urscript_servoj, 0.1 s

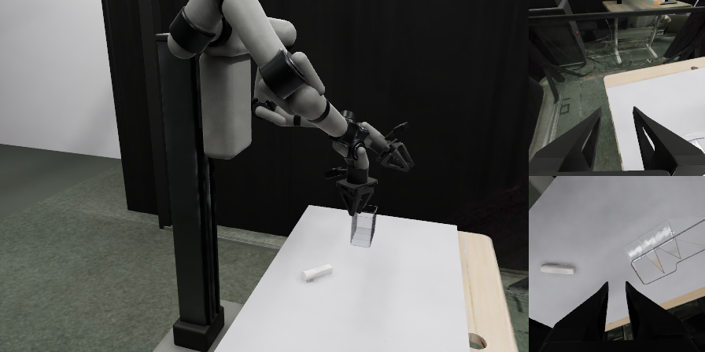R joints -45 18 -87 -81 -37 12 -58, 406 11 130, 2 0 -100, 56 83 1, 26. L joints 22 26 11 -113 11 25 -22, 535 283 190, 84 -22 -50, -26 -97 0, 49. Torso joints 684. Base. Camera 522 -1132 644, -30 89 -34, 95 32 0
servoj([-0.7894, 0.3084, -1.5206, -1.4159, -0.6488, 0.2145, -1.0126]) # right
rq_move(181) # right
servoj([0.3813, 0.4565, 0.1914, -1.9696, 0.1963, 0.4331, -0.3821]) # left
rq_move(117) # left
set_torso([0.684])
set_base([0.000, 0.000, 0.0000])

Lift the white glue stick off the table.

servoj([-0.7133, 0.3161, -1.4656, -1.4945, -0.5545, 0.5615, -1.0180]) # right
rq_move(179) # right
rq_move(114) # left
set_base([0.000, 0.000, -0.0001])
